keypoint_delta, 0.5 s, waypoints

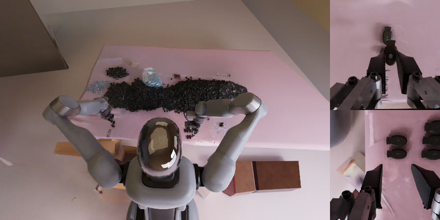R 200 1220 609, -11 99 -9, 4 9 99, 37. L -418 1206 716, 2 98 18, 99 0 -11, 15. Camera 1273, 0 83 56, 100 0 0

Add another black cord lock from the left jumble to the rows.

R596483522466501523520498519 L617490479502501483528499511
